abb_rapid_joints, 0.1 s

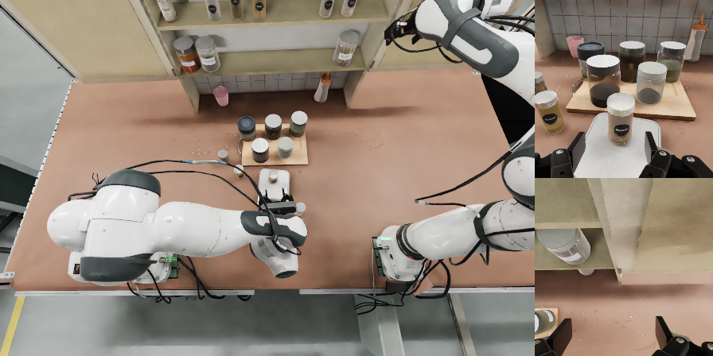R joints 19 -3 -11 -101 -3 118 8, 627 -434 475, 36 1 -93, 3 -100 0, 84. L joints -94 28 1 -120 70 108 -147, 201 0 138, 90 7 -42, 8 -100 0, 65. Camera -92 24 1048, 36 1 -93, -1 -100 -1
T_ROB_R: MoveAbsJ [19.3,-3.2,-10.6,-101.3,-2.8,118.2,8.4], vmax, fine, tool0;
T_ROB_R: g_MoveTo 84.4;
T_ROB_L: MoveAbsJ [-94.3,27.8,1.0,-119.9,69.7,107.8,-146.7], vmax, fine, tool0;
T_ROB_L: g_MoveTo 65.4;

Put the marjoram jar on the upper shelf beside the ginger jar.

T_ROB_R: g_MoveTo 84.8;
T_ROB_L: MoveAbsJ [-94.4,28.7,1.6,-117.8,69.5,105.4,-145.7], vmax, fine, tool0;
